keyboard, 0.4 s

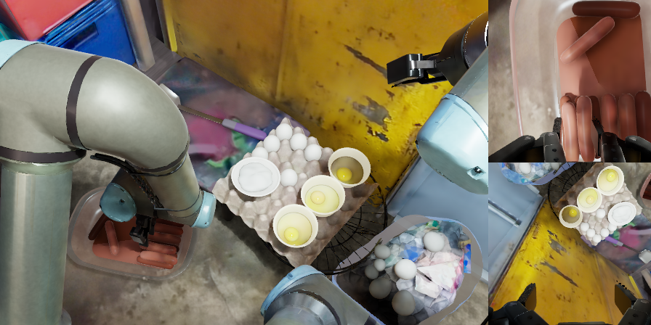R 263 505 400, -1 88 48, -100 2 -7, 87. L -243 1136 374, -12 94 -33, 27 35 90, 36. Camera 1232, 1 89 46, 100 -1 0

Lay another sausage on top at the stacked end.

L> a29 r47 w6 i8 e10 l3
